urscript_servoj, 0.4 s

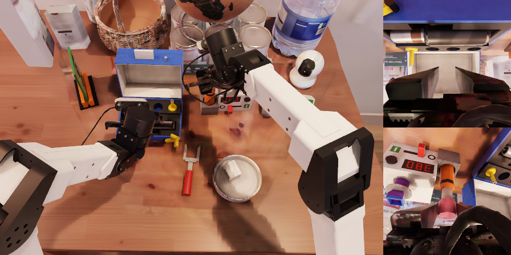R joints 26 129 116 -42 5 6, 511 -48 136, 53 19 -82, -33 94 0, 30. L joints -31 108 52 22 -25 -17, 446 130 77, 86 1 -51, -1 100 0, 24. Camera 4 -3 778, 49 1 -87, 3 -100 1
servoj([0.4531, 2.2559, 2.0248, -0.7412, 0.0955, 0.1027]) # right
rq_move(167) # right
servoj([-0.5478, 1.8876, 0.9073, 0.3904, -0.4386, -0.2966]) # left
rq_move(183) # left

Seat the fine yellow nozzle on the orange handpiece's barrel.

servoj([0.4506, 2.2519, 2.0248, -0.7388, 0.0908, 0.1027]) # right
rq_move(202) # right
rq_move(186) # left
